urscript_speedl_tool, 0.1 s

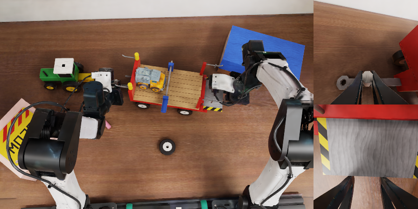R 244 833 349, -25 97 1, 12 3 99, 41. L -141 851 413, 27 48 83, 95 -26 -16, 14. Camera 898, 0 93 36, 100 0 0

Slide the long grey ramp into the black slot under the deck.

speedl(in_tool([0.075, -0.001, 0.006, 0.02, -0.26, 0.02]), a=5) # right
rq_move(152) # right
speedl(in_tool([0.000, 0.000, 0.000, 0.00, 0.00, 0.00]), a=5) # left
rq_move(230) # left
